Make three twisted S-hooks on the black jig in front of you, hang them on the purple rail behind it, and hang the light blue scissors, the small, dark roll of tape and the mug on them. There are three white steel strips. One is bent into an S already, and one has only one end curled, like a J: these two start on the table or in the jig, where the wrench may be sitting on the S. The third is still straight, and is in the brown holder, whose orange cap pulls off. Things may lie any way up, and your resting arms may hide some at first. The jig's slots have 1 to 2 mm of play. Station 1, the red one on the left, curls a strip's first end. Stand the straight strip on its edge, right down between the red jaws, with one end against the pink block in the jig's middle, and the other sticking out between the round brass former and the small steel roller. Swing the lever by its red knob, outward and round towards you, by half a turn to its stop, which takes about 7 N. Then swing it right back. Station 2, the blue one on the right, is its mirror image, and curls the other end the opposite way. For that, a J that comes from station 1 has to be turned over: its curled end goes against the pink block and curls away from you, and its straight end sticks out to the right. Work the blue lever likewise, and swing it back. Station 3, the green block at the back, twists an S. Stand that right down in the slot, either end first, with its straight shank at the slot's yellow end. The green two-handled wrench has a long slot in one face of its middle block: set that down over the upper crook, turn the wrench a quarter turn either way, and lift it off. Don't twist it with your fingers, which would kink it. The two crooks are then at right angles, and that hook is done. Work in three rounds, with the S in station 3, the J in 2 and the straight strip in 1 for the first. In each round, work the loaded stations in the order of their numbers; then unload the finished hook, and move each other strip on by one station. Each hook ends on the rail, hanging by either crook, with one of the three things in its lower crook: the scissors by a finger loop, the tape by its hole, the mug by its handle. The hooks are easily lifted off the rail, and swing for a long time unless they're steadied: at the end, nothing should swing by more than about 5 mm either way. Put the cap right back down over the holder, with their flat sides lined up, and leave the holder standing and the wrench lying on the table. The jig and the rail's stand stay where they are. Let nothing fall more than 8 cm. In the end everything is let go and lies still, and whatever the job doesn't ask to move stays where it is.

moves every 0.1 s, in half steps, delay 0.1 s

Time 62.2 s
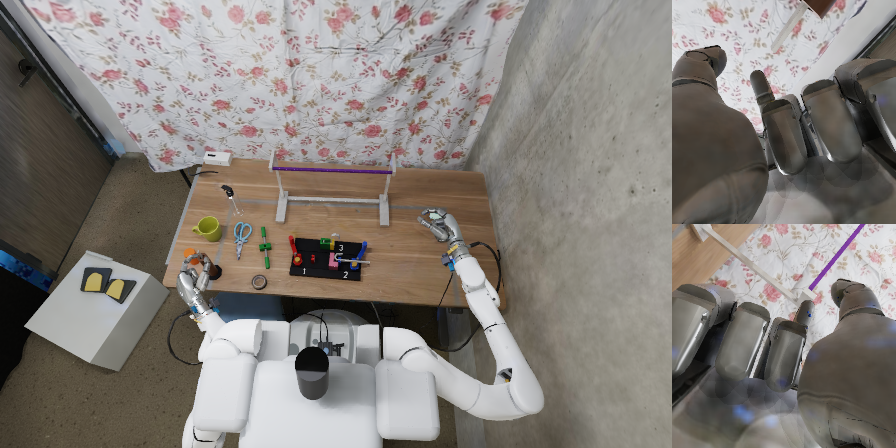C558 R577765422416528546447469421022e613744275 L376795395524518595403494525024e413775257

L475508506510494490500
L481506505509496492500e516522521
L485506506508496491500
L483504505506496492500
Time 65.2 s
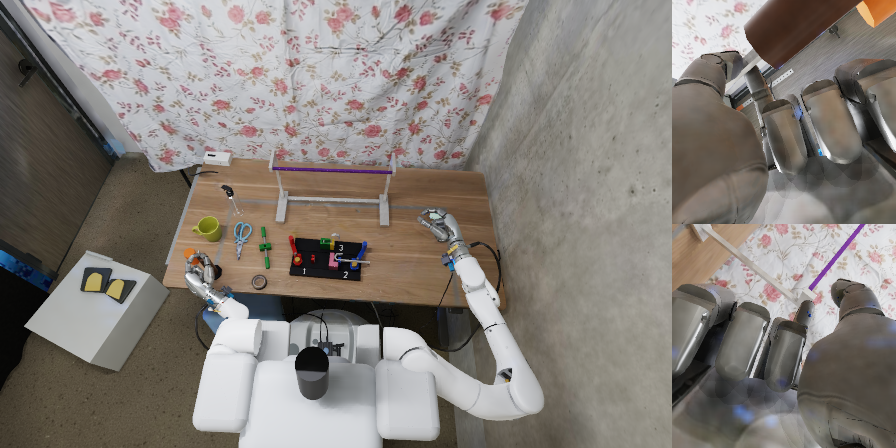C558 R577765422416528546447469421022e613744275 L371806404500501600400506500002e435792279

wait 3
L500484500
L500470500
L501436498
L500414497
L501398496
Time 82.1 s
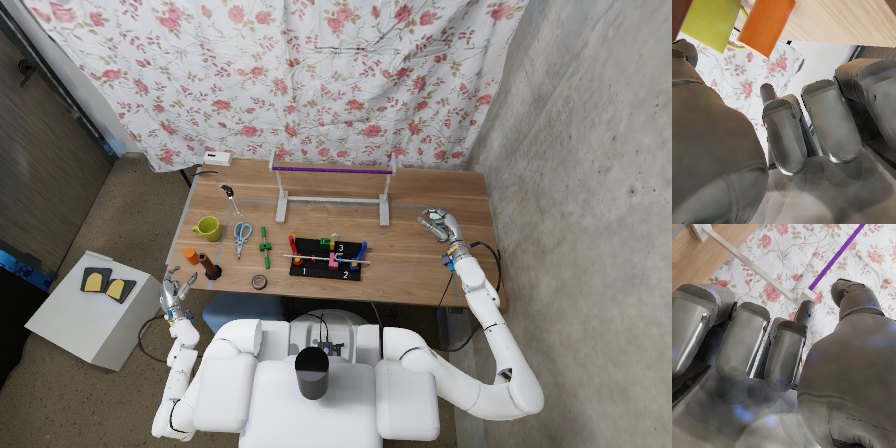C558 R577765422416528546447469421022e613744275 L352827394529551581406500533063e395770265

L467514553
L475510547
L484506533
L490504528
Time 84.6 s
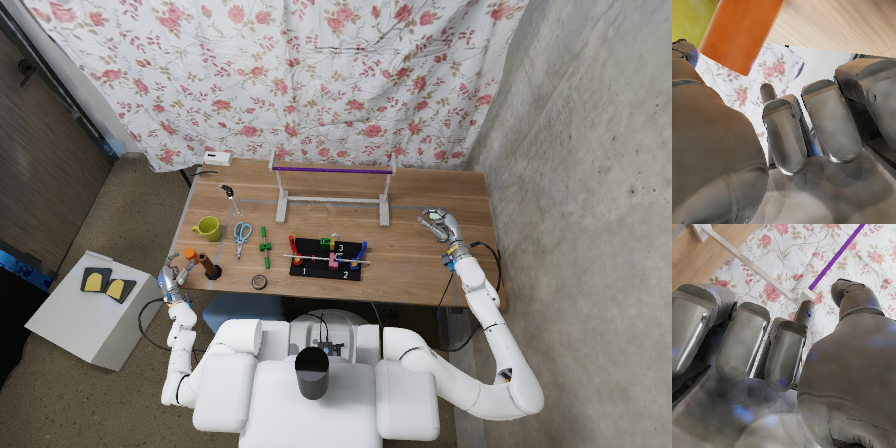C558 R577765422416528546447469421022e613744275 L345834412529551581406500534064e392778284

L506510518
L506512518
L504506511500502500500
L504504508
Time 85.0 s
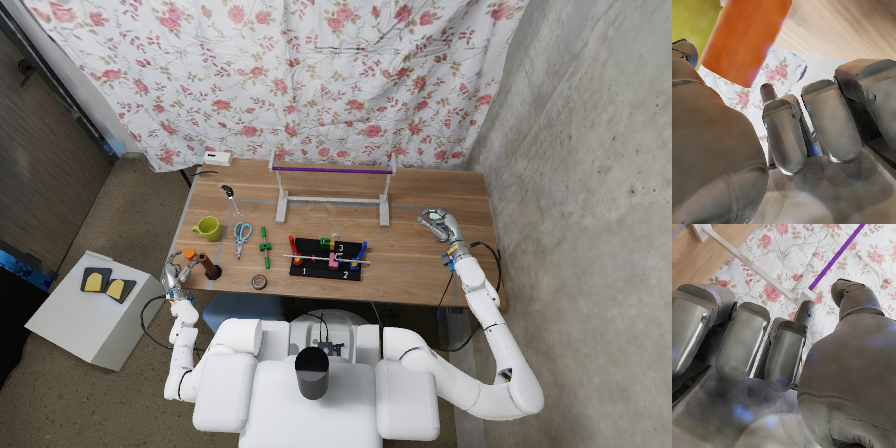C558 R577765422416528546447469421022e613744275 L346836415530550581406500535064e393780287

L502506510
L506508512
L506508512501502498500
L504506511
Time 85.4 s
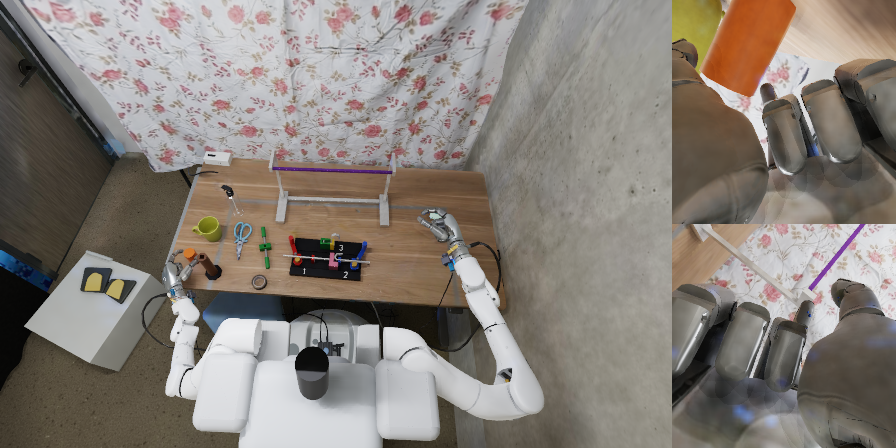C558 R577765422416528546447469421022e613744275 L347837417531550581407500536064e393781289

L501506506500500500460
L500502503500500500460
L500500500500500500462
L498502499500500500463
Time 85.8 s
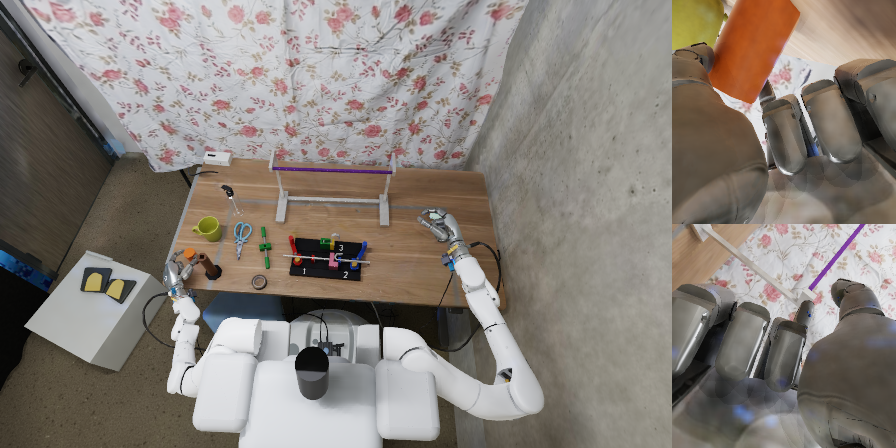C558 R577765422416528546447469421022e613744275 L348838418532550581407500536041e393781291

L498502499500500500463
L501502498
hold
hold
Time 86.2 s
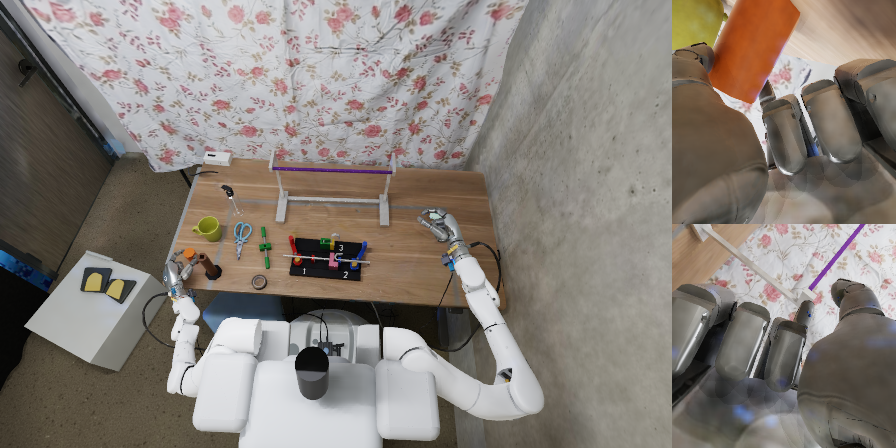C558 R577765422416528546447469421022e613744275 L347838418532550581407500536041e393781291

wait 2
L498488499
L498474499
L500442497502502501490
L504418495502506501490
L508400491502512501490
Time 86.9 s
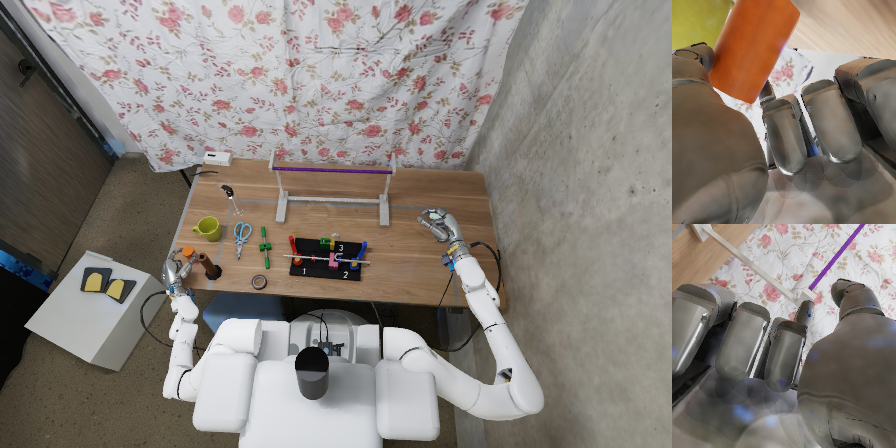C558 R577765422416528546447469421022e613744275 L348831418532550580407501537041e391778286

L511392486499514502490
L514388480499518502490
L519386479500520503490
L520390475499522504490
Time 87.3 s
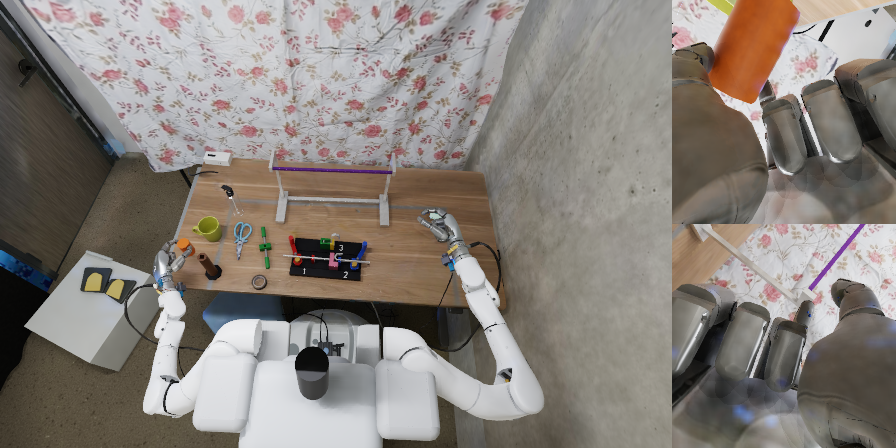C558 R577765422416528546447469421022e613744275 L351810416541550576412501547041e385768276

L527392473497524503490
L540404466499526502490
L554416461500528503490
L554462464499518502490
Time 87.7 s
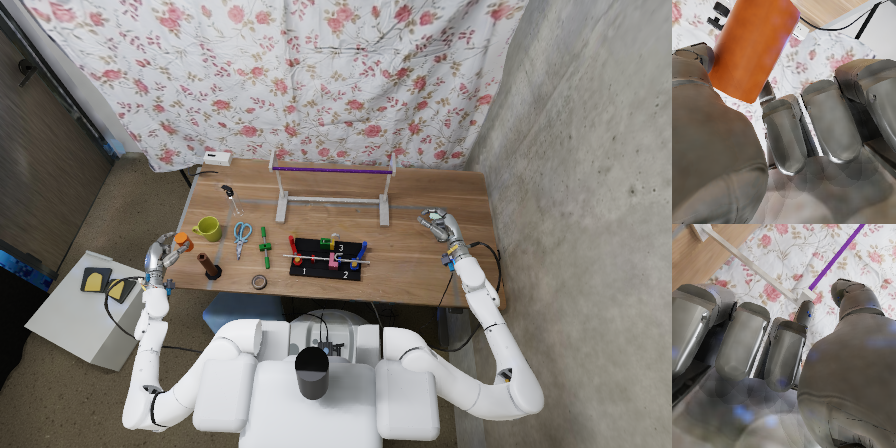C558 R577765422416528546447469421022e613744275 L359791411554550568421501562041e382756267

L545498470
L540516476
L534512481
L523508488
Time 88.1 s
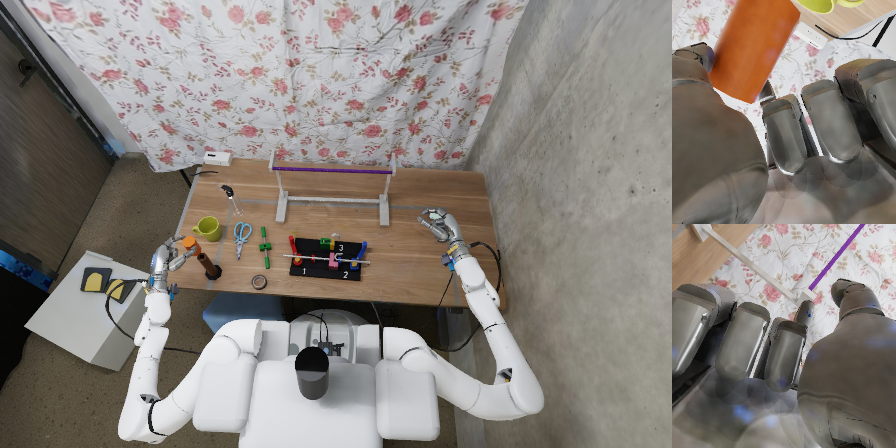C558 R577765422416528546447469421022e613744275 L367789405557551565425501566041e383753262

L511512493
L504516498
L501516498
L502512501
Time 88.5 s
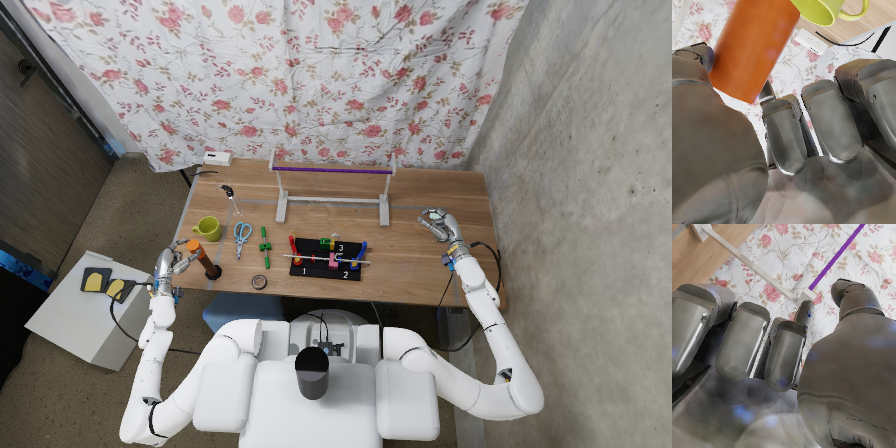C558 R577765422416528546447469421022e613744275 L370792404557552564425501566041e384753261

L502510501
L502510501
L499508502
L499504502
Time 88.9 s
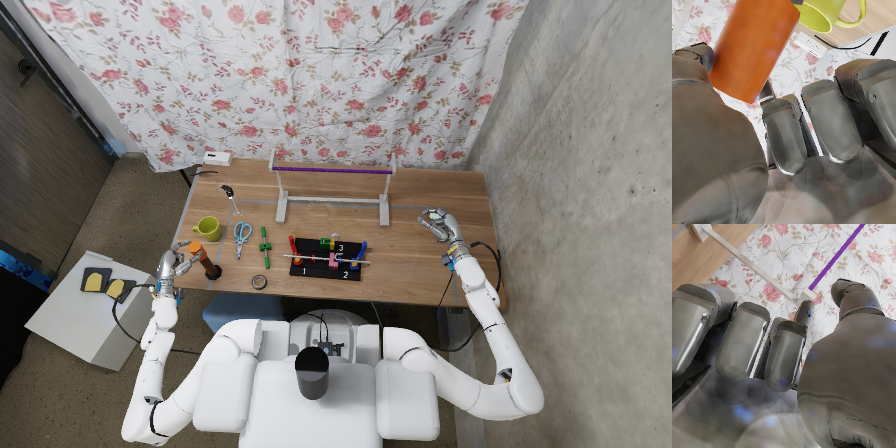C558 R577765422416528546447469421022e613744275 L370795403557551564425502566041e384754261

hold
L500496503
L499496502
L499496502
L499496502
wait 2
L499508502
L499518502504500498490
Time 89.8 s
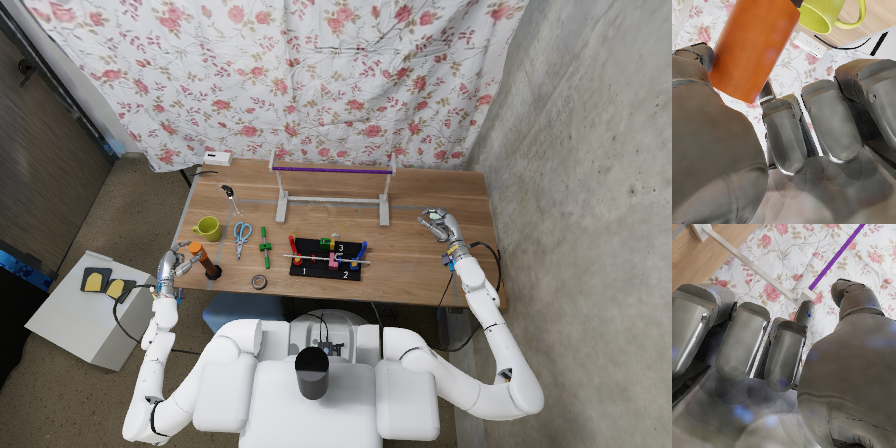C558 R577765422416528546447469421022e613744275 L370796404557551565425501566041e385755262

L500526500
L500524500
L500518500
L500522500
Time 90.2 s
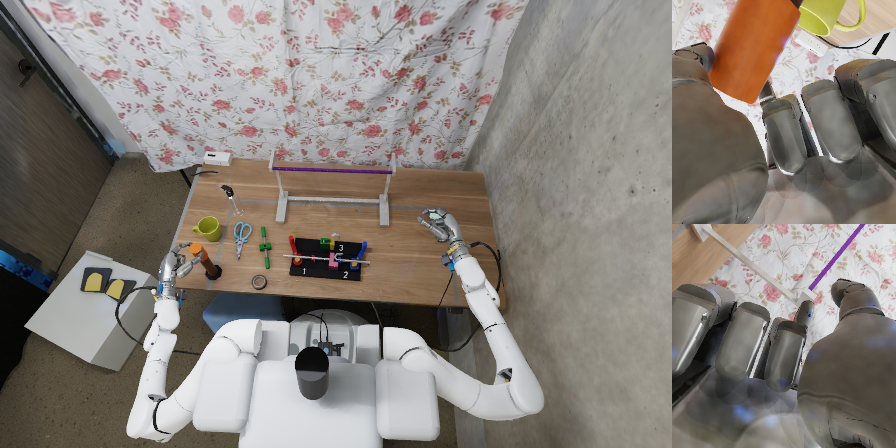C558 R577765422416528546447469421022e613744275 L370799404557549566425500566041e385758263

L500522500
L500518500
L500514500
L500508500
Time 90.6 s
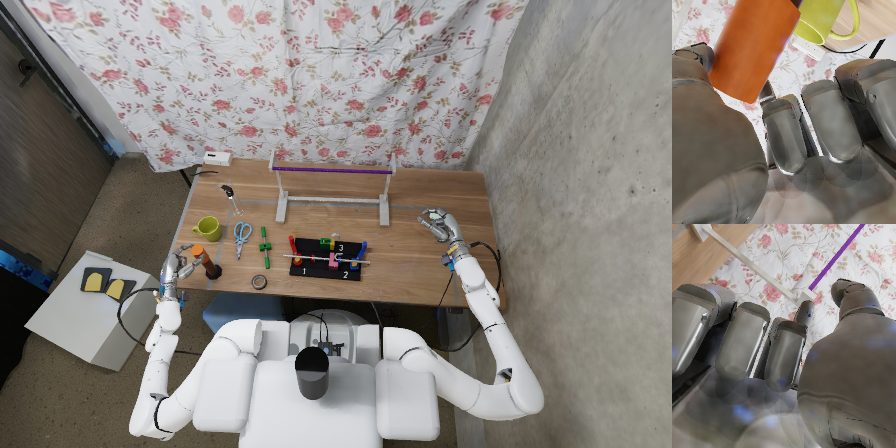C558 R577765422416528546447469421022e613744275 L370802404557549565425501566041e386759264

hold
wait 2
L500502500497500500533
L500500500498500499533
L501500498500500500523
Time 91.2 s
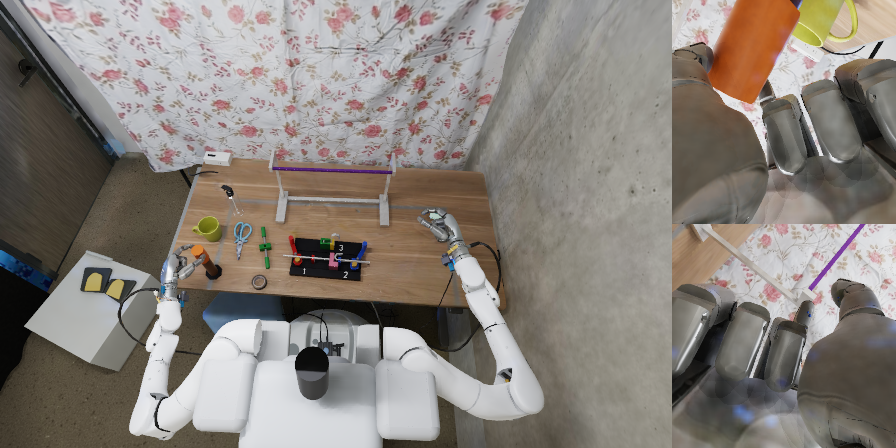C558 R577765422416528546447469421022e613744275 L370803404557550565424501565053e385759264

hold
hold
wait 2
L489490486
L476480473
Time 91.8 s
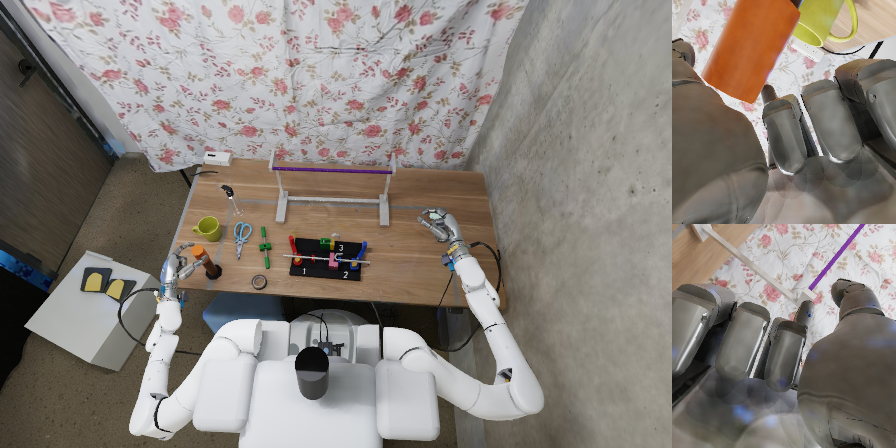C558 R577765422416528546447469421022e613744275 L370803403557550565425501566067e386759264

L468474466
L468476466
L499468473497504500500
L528460481497508497500
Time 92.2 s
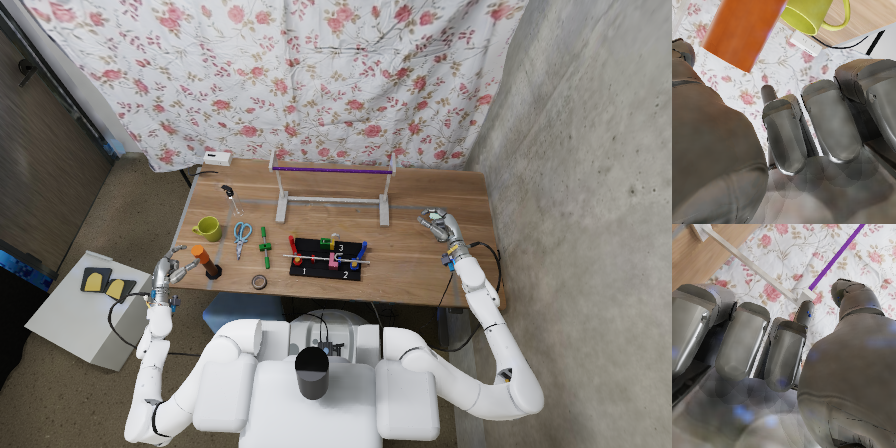C558 R577765422416528546447469421022e613744275 L365798398558549565425501566067e386755260

L556458491498514499495
L562464496498514499495
L567466500497514497500
L544478500498510499500
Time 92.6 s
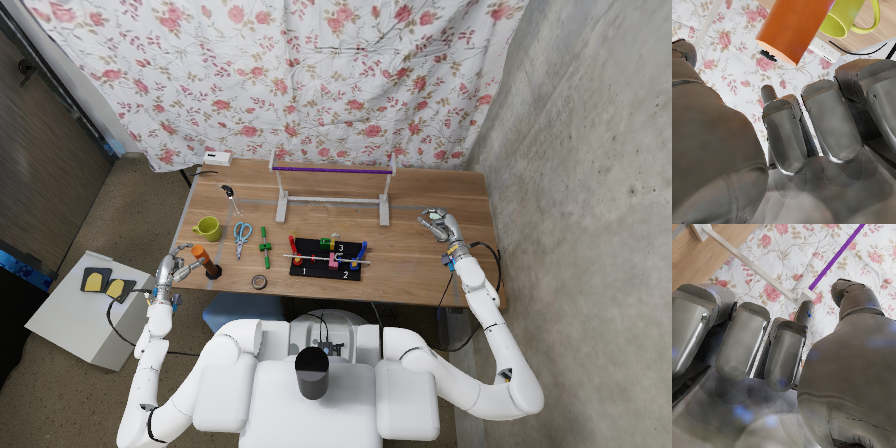C558 R577765422416528546447469421022e613744275 L375790396564549560430504572065e385749257

L546486506499510502500
L558490514499512502500
L575484519500514500500
L550490512498510499500
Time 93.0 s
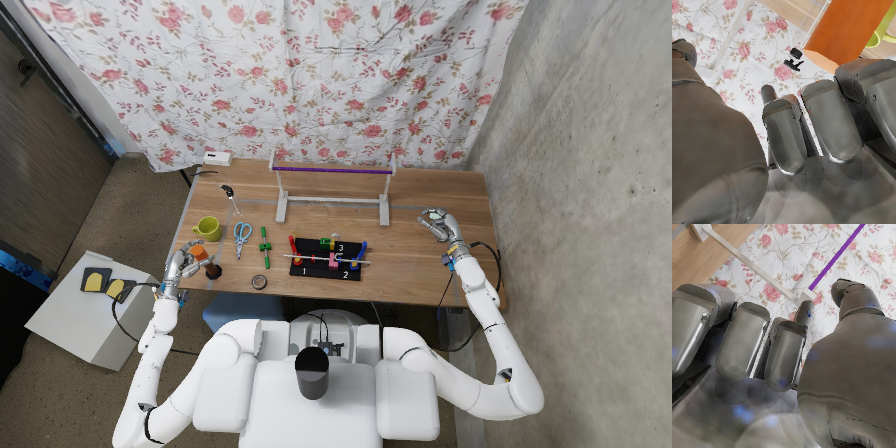C558 R577765422416528546447469421022e613744275 L386787398568550554436505576065e384747257

L550496515499510502493
L559502522499510502493e495512516
L575500527500512500500e492518522
L551496520500510500500
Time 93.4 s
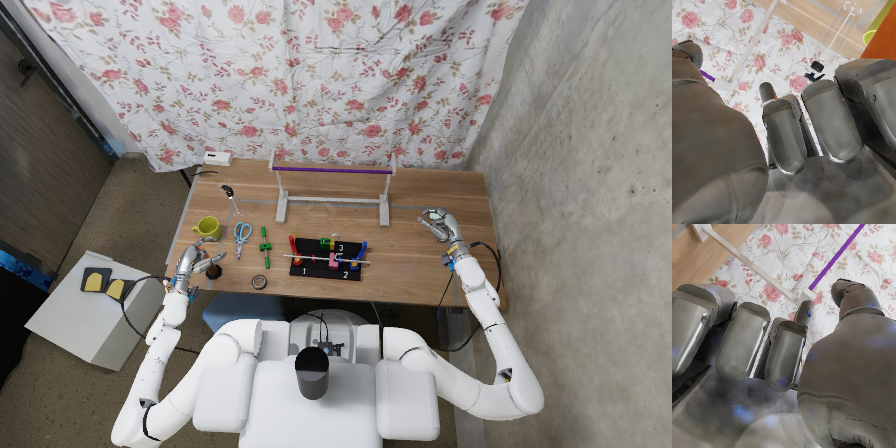C558 R577765422416528546447469421022e613744275 L397787401571551549441506580057e383748259

L549500522502510501500
L559508529500510503500
L573508533499512502500
L551502523500510500500
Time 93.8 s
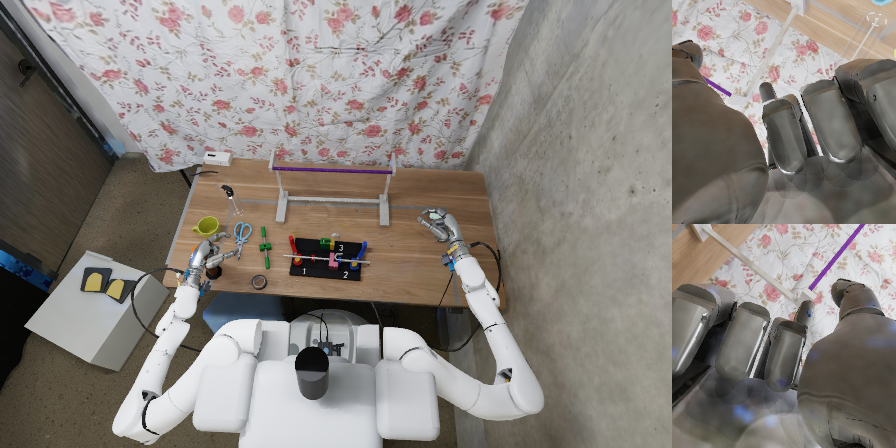C558 R577765422416528546447469421022e613744275 L407789406573552544446506584057e380750264

L547506525500510503494
L555516531501510506494
L566518536502512504500
L547510525502510501500
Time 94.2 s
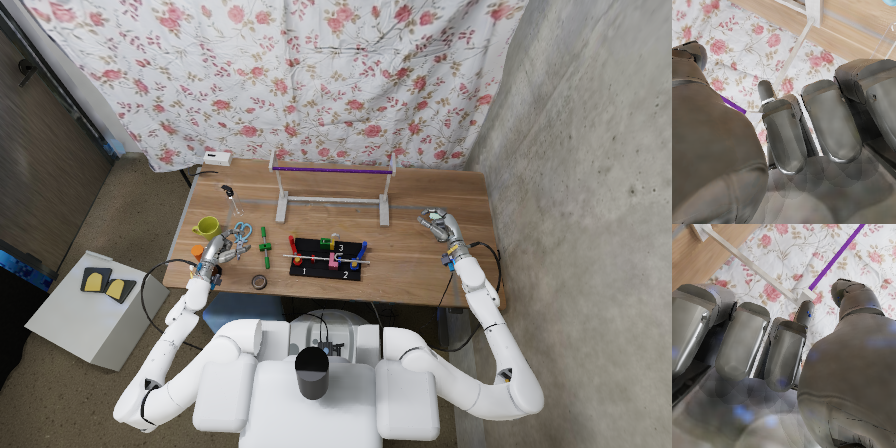C558 R577765422416528546447469421022e613744275 L418792411575554539451505587051e377752270

L540514527500508503500
L548522533499510504500
L561526539501514506500
L541514528502508504500
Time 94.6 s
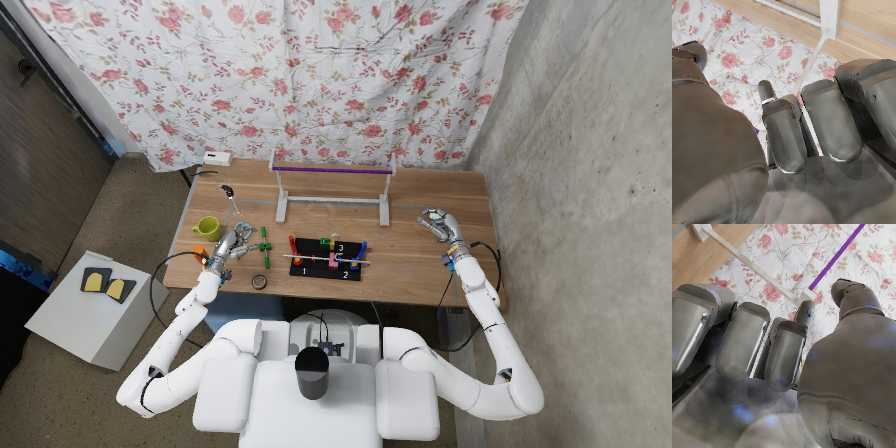C558 R577765422416528546447469421022e613744275 L427796416576555533457505590051e375755279

L536520529502508504494e499522543
L542532534501510506494
L551536541499514507500
L535518530501510506500
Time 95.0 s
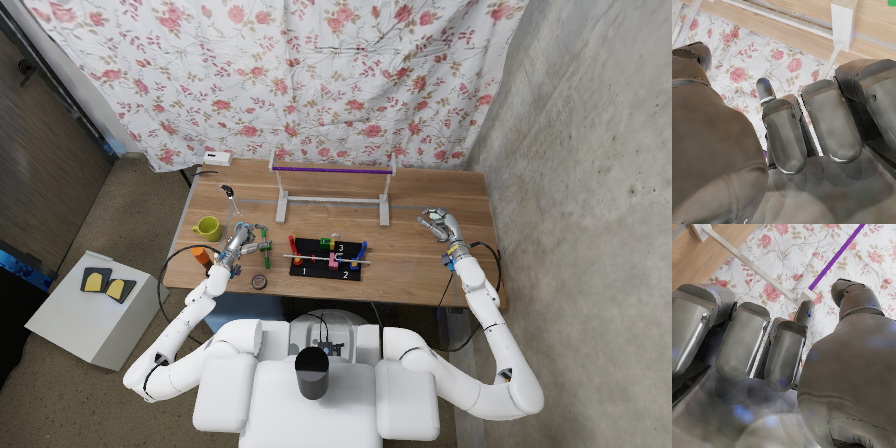C558 R577765422416528546447469421022e613744275 L435802421576558528463504593045e375759289

L529524531501508506500
L534542535501510508500
L538550539501514508500
L526526529501510506500
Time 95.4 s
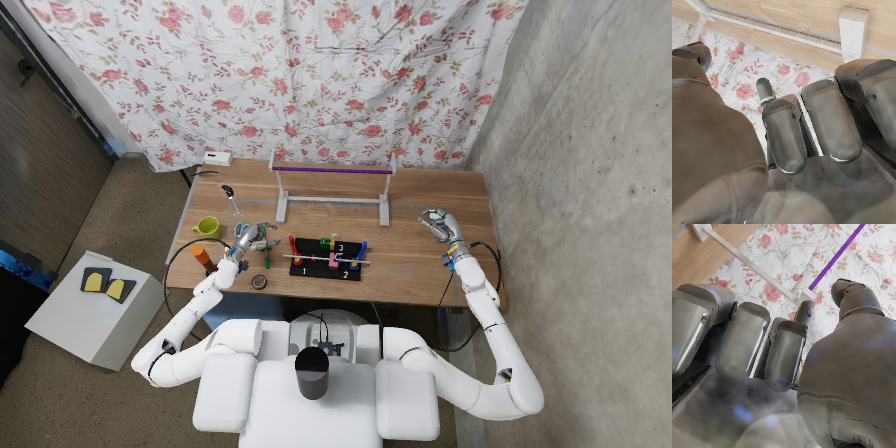C558 R577765422416528546447469421022e613744275 L442810427575562522470503595045e375763299

L516528528502508507500
L513540526501510508500
L510546526499510507500
L508532525502508507500
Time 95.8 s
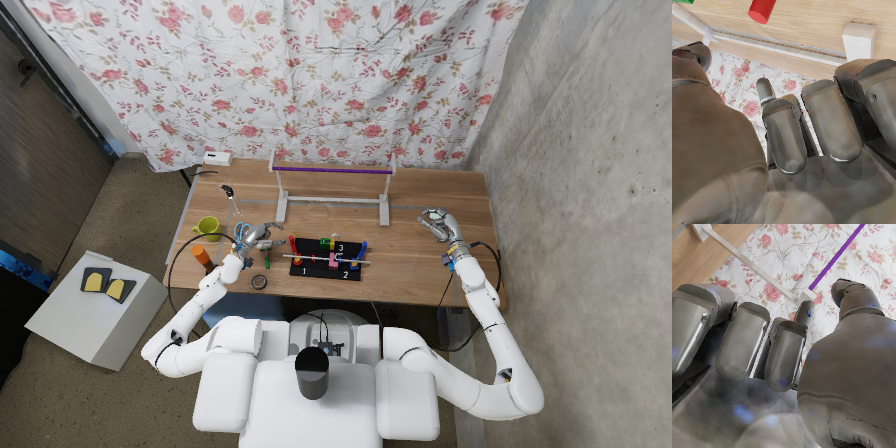C558 R577765422416528546447469421022e613744275 L445819431573566517476502597045e378767306

L506520521502504504500
L502516514500504503500
L498516509500504503500
L497516507502504504500
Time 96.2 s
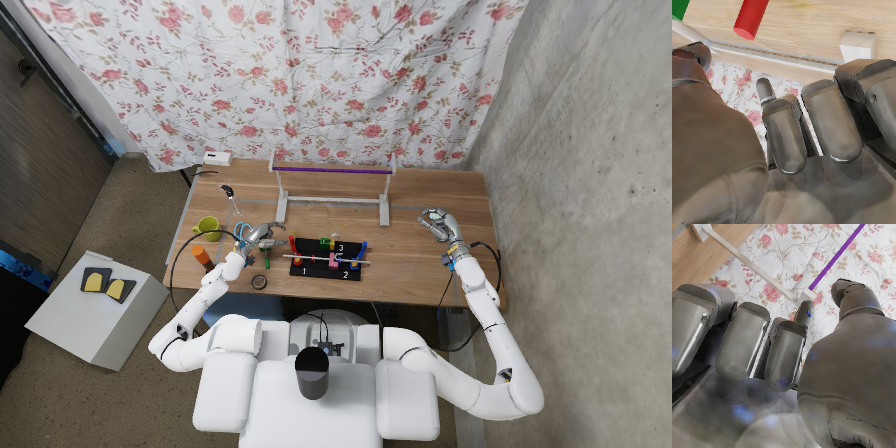C558 R577765422416528546447469421023e613744275 L446824434572568514480501598045e380770311

L499514507
L499512507500502503500
L498512506
L498512506500504503500
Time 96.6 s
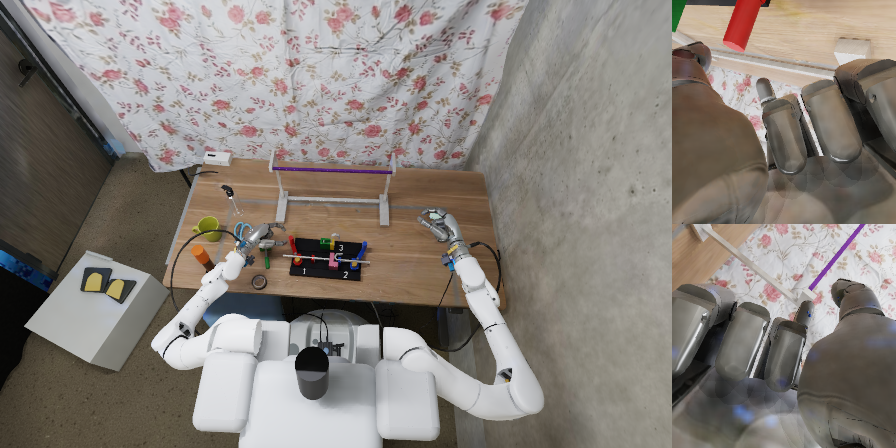C558 R577765422416528546447469421023e613744275 L446827435571570513481500598045e381771313

L498508506
L498502506
hold
hold
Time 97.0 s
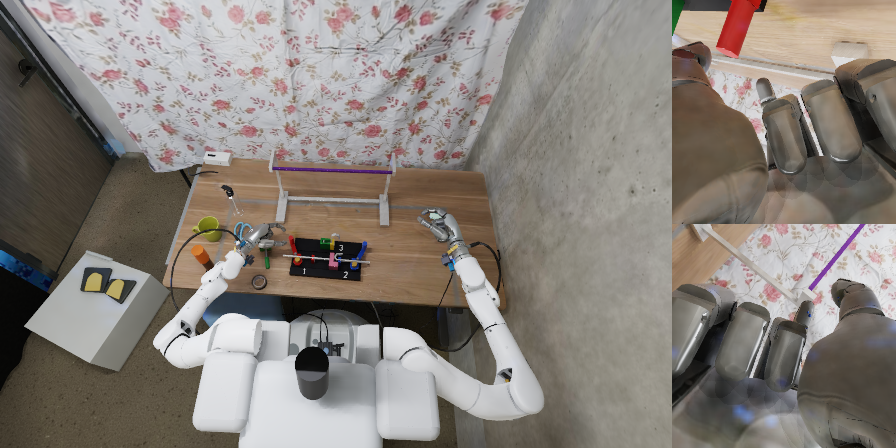C558 R577765422416528546447469421023e613744275 L445829435570570512483500598045e382772314

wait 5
L512508502
L520518504
L523522503
L516518505
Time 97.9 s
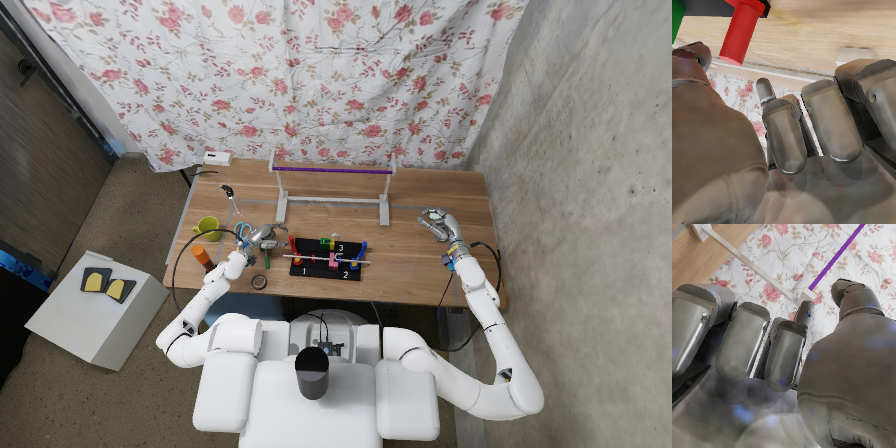C558 R577765422416528546447469421023e613744275 L448831435570570512483500599045e383773315

L513512506
L506506505
L506506505
L507508503
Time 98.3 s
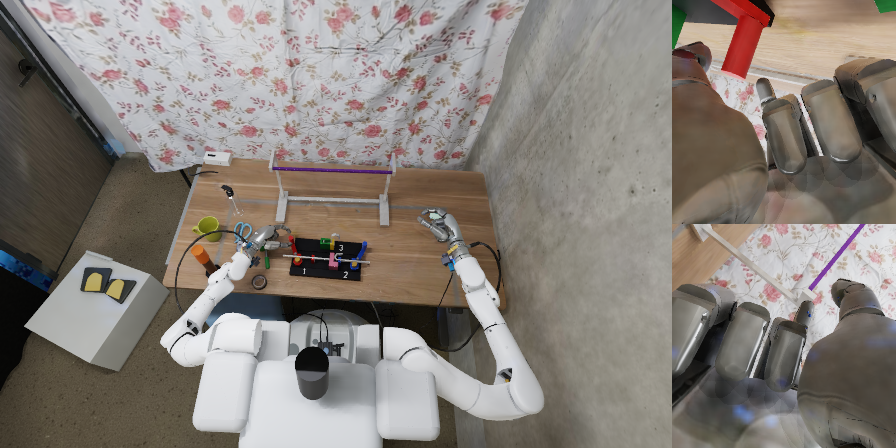C558 R577765422416528546447469421023e613744275 L450833436570570512483500599045e385775316

L510508503
L510508503
L507506503
L503504503500498500460
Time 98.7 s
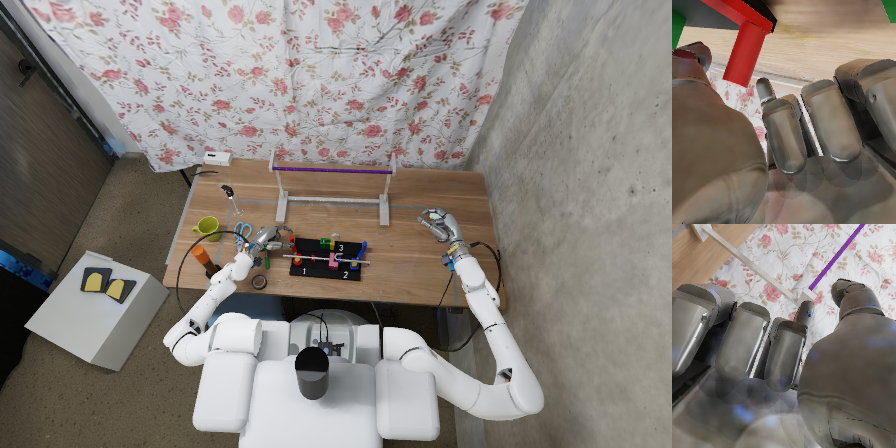C558 R577765422416528546447469421023e613744275 L452835436570570512483500599045e386777317

L500502503500498500460
L502498501500500500485
L499500502500500500486
L499500502500500500486
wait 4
L478500490
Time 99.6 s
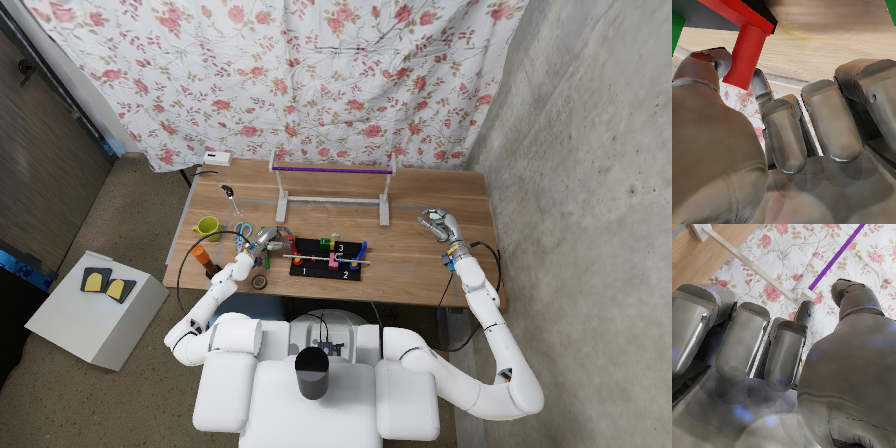C558 R577765422416528546447469421023e613744275 L453836436570570512483500599018e386777317

L455500479
L443500462
L442500454
L451500443
